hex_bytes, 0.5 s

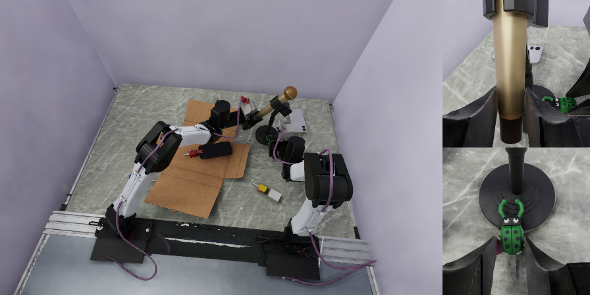R 248 880 564, -22 39 89, 97 0 24, 30. L 179 766 633, 95 -1 33, 32 18 -93, 28. Camera 924, 2 85 53, 100 -2 0

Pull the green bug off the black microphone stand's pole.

800800800800800800FFF7F47D87E480D7F47F964A
